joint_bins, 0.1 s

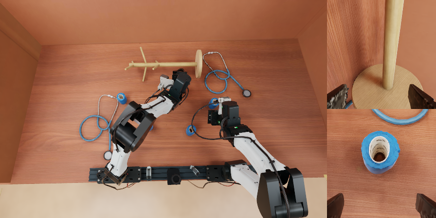R joints 7 70 24 -7 4 5, 285 -228 64, 60 0 -80, 1 -100 1, 75. L joints -39 123 73 17 -21 -110, 477 -54 101, 84 -21 -49, 51 0 86, 61. Camera 26 32 905, 32 1 -95, -2 -100 -2

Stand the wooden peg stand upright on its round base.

128 129 128 130 129 128 202 129 130 130 127 128 128 162
